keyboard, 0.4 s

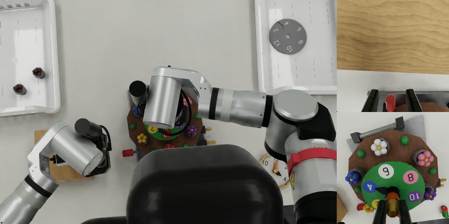R -11 1039 180, 0 100 0, 100 0 -10, 16. L -182 1094 87, 10 99 2, -16 0 99, 37. Camera 1181, 0 98 19, 100 0 0

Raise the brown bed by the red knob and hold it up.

R> z11
